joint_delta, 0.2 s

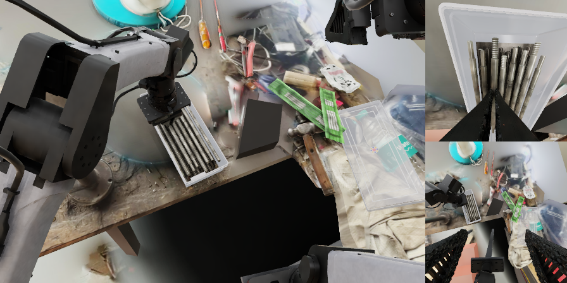R joints -15 77 99 -84 -5 -12, 276 -284 425, 48 -2 -88, -3 -100 1, 94. L joints -33 149 115 -52 3 -52, 414 -52 39, 3 -9 -100, 31 -95 9, 7. Camera 27 -1 663, 44 -21 -87, -21 -97 13

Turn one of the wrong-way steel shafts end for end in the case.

L497466548432501500493
